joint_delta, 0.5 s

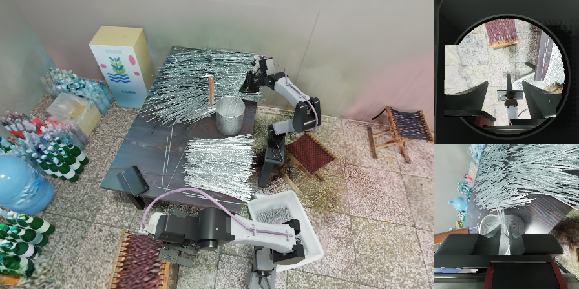R joints -56 55 47 -31 -24 27, 223 -487 690, 73 -36 -58, -68 -46 -58, 17. L joints 10 86 111 -87 6 9, 281 348 806, 49 -2 -87, -1 -100 2, 87. Camera 148 500 1594, 12 -56 -82, -98 -21 0

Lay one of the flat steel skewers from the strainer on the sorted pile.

R499503497501498500492
